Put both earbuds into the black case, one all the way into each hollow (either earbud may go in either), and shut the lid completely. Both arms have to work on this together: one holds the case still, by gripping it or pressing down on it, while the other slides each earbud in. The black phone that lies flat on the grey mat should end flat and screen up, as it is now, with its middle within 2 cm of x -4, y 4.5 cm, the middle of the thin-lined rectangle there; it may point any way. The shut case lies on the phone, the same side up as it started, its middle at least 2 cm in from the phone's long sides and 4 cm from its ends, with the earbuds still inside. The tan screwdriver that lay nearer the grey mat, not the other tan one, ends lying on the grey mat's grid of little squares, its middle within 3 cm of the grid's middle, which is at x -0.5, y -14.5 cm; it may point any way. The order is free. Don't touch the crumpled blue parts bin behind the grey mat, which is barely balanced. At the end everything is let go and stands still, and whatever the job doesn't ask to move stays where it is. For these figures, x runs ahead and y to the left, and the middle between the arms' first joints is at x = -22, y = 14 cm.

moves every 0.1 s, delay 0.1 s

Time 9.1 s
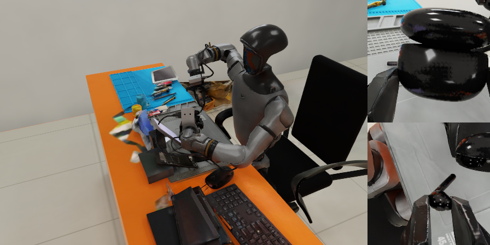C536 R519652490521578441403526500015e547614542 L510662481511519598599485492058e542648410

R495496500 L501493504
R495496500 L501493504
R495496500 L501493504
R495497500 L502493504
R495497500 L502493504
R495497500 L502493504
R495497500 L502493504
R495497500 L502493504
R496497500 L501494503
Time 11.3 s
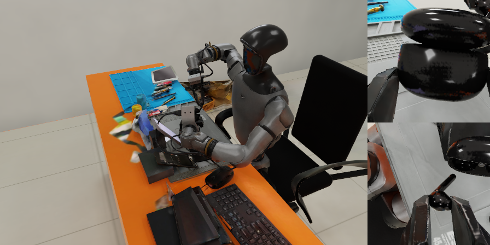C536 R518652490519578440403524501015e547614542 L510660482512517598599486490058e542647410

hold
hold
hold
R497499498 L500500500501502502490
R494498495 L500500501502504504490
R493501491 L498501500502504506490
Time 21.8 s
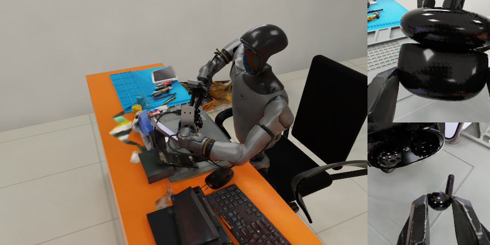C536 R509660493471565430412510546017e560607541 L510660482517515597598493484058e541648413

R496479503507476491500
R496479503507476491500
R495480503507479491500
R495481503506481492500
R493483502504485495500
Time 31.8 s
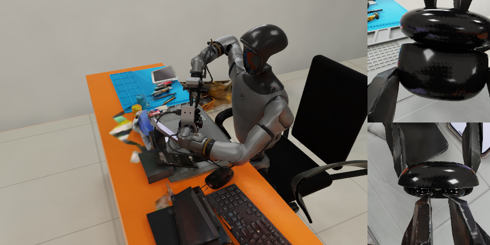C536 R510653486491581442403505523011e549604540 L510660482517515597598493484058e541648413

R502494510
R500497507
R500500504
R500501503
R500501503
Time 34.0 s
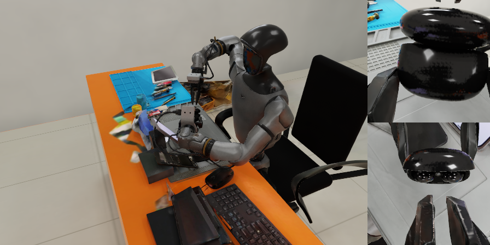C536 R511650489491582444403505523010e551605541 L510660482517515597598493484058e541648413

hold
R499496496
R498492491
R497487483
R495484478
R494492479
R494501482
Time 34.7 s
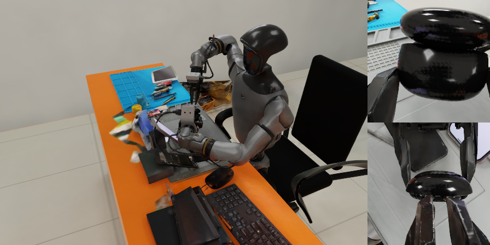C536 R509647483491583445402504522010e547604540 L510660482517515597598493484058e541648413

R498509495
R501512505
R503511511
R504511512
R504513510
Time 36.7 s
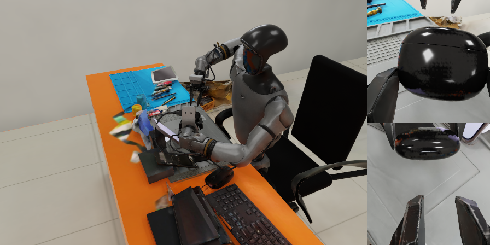C536 R510655496481574436404498527023e560608542 L510661479513520597599493488058e542646409

R471514547497511501500 L506514466477486500490
R471516547499512498500 L507513464475485500490
R472516545502511496500 L507514463474484500490
R472516545504511495500 L507514463474483500490
R474514542504511495500 L506513467478485500490
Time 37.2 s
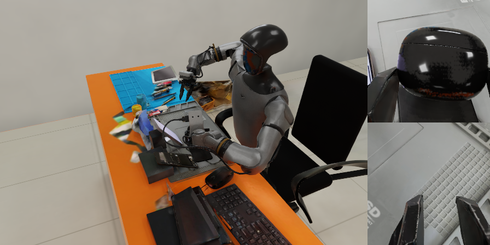C536 R497661515471574439409498541024e556612542 L512667463491554584599494514058e549639395

R475513539504511495500 L504511471482488501490
R478512534504510495500 L501507480488491501490
R481511531504509495500 L499504485491493501490
R485510528504508496500 L498502491496496500490
R487510527504508496500e484512497 L496500494498497500490
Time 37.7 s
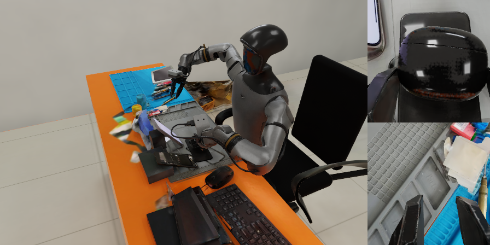C536 R487666530468579448415500553024e544614541 L514671454481570568596499527058e553634391

R489509523503507497500e486514497 L496500496
R492510522504506496500 L496500496
R496509520504505496500 L495500496
R496506517503503497500 L495500496
R498504512502502498500 L495500496
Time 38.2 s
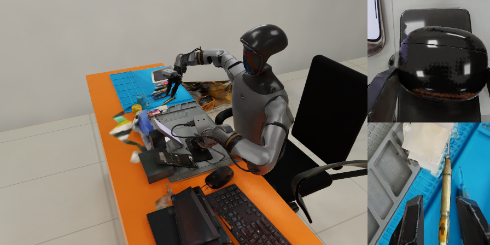C536 R481669538466581452420501560024e539619540 L515671454481571568596499528058e553634391

R499502509502502499500 L495500496
R500500505 L495500496
R498497502 L496499497
R498497502 L497499498
R498497501 L498500498
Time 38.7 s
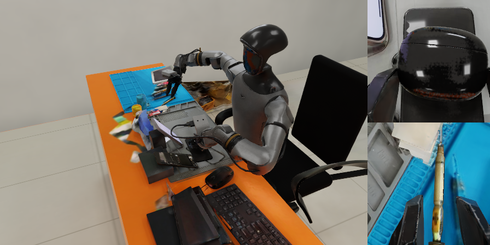C536 R481671540466582454421502562024e537621540 L514671453481571568596499529058e553634391

R498497501 L498500498
R497496500 L498500498
R497496500 L498500498
R497496500 L498500498
R498496501 L498500498
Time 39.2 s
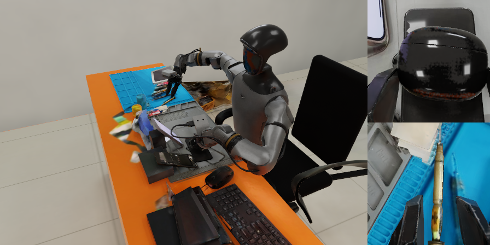C536 R481671540466582454422502562024e537621540 L514671453480571568596499529058e553634391

R498496500 L498500498
R498496500 L499500498
R497496500
R496495499
R496495499
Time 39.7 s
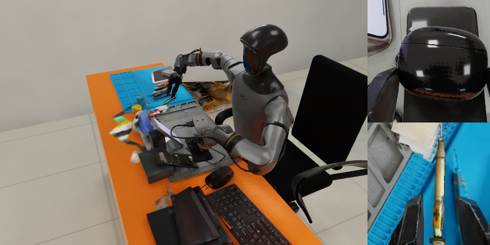C536 R482671541467583454422503562024e537621540 L513671453480571567596499530058e553634391

R496495500
R496495500
R496495500
R498497501
R498497500
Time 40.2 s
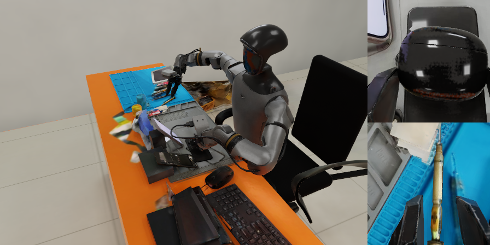C536 R481671540466582454422502562024e537621539 L513671453480571567596499530058e553633391

R498497500
R498496500
R497496500
R497495500
R497495500
R498496500
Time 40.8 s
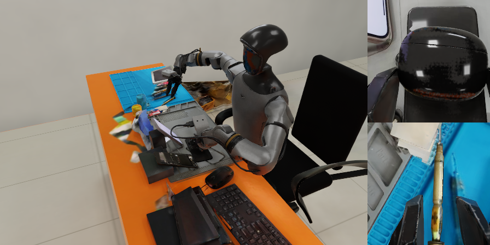C536 R481671540466582454422503562024e537622539 L513671453480571567596500530058e553633391

R497496500
R496495499
R496494499
R496495500
R496495500
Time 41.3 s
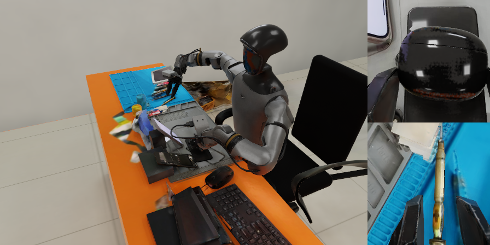C536 R482671541467582454422503562024e537622540 L513671453480571567596500530058e553634391

R495496498501500501496 L502506500
R496500499501501501500 L504512500
R495504495501503501500 L503514500
R493507494501505501500 L501512500
R493507493500504501500 L500508500
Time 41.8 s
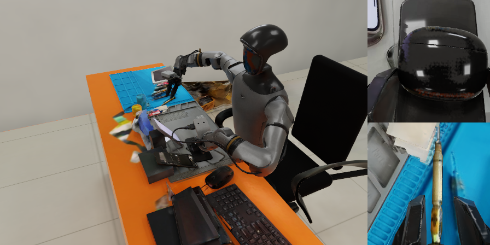C536 R481673540466583456423502564021e537622540 L515674453480571568596499530058e554635391

R492505494500503501500 L500506500
R494506496 L500503501500500501524
R496506497 L500502501500500501524
R497505499 L500505500500500500516
R497503500 L500508500
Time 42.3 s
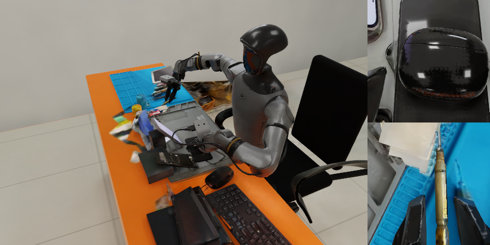C536 R479677537464582456426503567021e537624539 L515675453479571567595500530080e555636391

R496500500 L500509500
R497499501 L500509500
L501506501
L501504500
R499499501501500501492 L501503500499501500492
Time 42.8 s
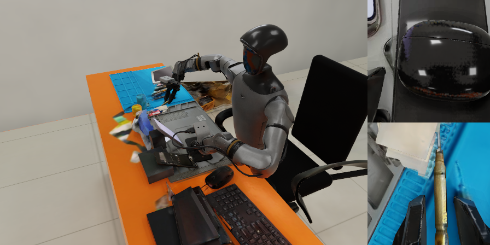C536 R479678537464582456425503567021e537625539 L514678453479571567595500530080e555637391

R499499501501500501492 L501503500499501500492
R500499500500500500488 L501502500499500500484
R500499500500500500490 L500502501500500500484
R500499500500500500493 L500501501500500500484
R500499500500500500495 L501501501500500499492
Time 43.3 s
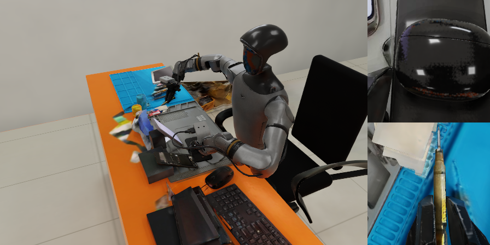C536 R478678537463582457426501567009e537625539 L514678453479571567596500530070e555637391

R500500500500500500495 L501502500500500499492
R503498504 L501501501500500499492
R506496507 L501500501
R507485508 L502498501
R505474507 L503496502
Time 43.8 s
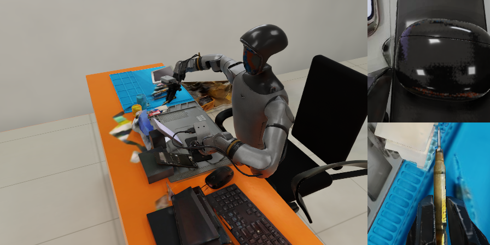C536 R480678539463583457426502567009e538624539 L514678453479571567596500530070e555637391

R501471496500501501491 L503495507
R496472486498501503492 L502495513
R497481475498503504492 L501496517
R497485469497504505492 L501497518
R497487461497504505492 L501498518
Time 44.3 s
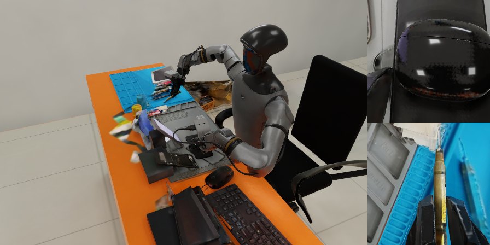C536 R486672539465585462429503571009e543615541 L515677457479572567595500530070e553638393

R495487458497505506492 L500497518
R501490457498507504492 L500497518
R504492456499507503492 L500498518
R507493453499507502492 L500499517
R510495453499508501492e507509502 L500500516
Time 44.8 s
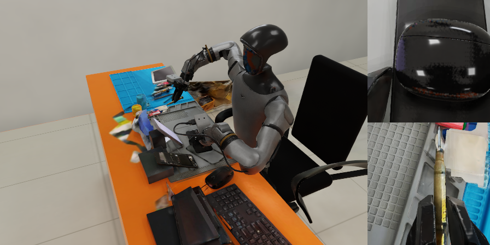C536 R487669523457583465438500578009e549612542 L516677464480571567596500529070e548640397

R510504462499507500492e502511502 L500501510
R509514472499505500492 L500502505
R508522486 L500503502
R504523492 L501504502
R501516496 L501503503
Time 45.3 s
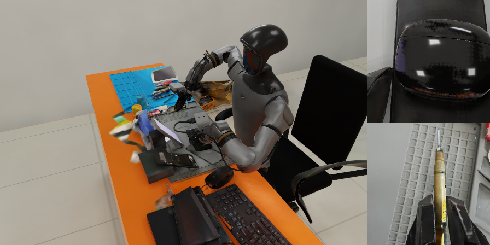C536 R490674511453583468445501583009e550615543 L516677467480572567595499530070e546642400

R500510499 L500502503
R500504499 L500502502
R498500498 L501502502
R498498498500499501517 L501501501500501501514
R498498498500499501517 L501501501500501500512
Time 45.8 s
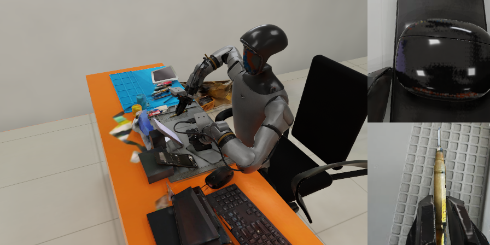C536 R491678511454583468445502584010e549617542 L515678468479571567595500530071e546642400

R498498498500499501512 L501501501500501500508
R498498498 L501502501
R498498498 L501502501
R498497498 L501502501
R498498498
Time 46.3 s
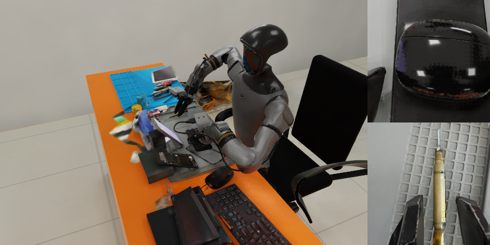C536 R491678511454583468445502584024e549616542 L515678468479571567595500530080e547642399

R499493498 L502495498
R499489499 L503488495
R501481500 L506473487
R503475499 L509462482
R504468500 L510464483e507484487
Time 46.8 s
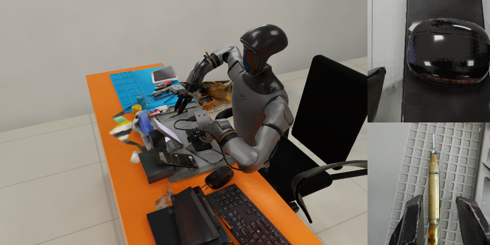C536 R491674512454583469445500584024e550615543 L515672464478571566595501531080e547639397

R505463500 L510470488e506488491
R504469500 L507483494
R503476499 L504493496
R502487499 L503499501
R501494499
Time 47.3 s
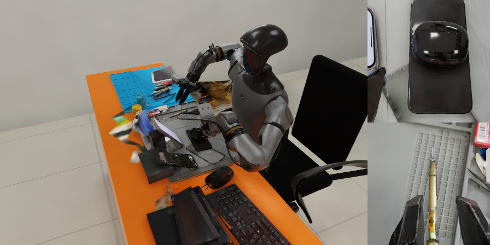C536 R493662513453582469445500584024e555613543 L518662459479571567595501530080e549634393

R501498499
hold
hold
hold
hold
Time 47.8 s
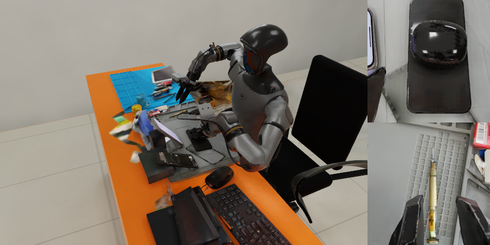C536 R493662513453582469445500583024e555613543 L518662459479571567596500529080e549634393

hold
hold
hold
hold
hold
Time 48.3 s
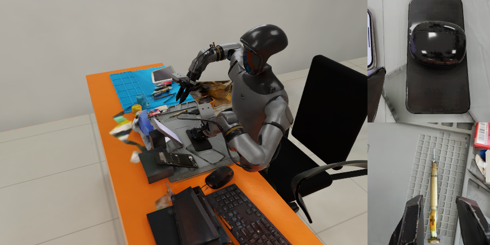C536 R493661512453582468445500583024e555613543 L518662459479571567596500529080e549634393

hold
hold
hold
hold
hold
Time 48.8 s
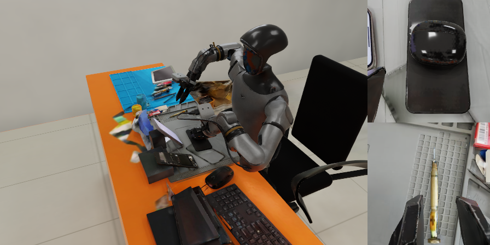C536 R493661512453582468445500583024e555613543 L518663459479571567596500529080e549634393

hold
hold
hold
hold
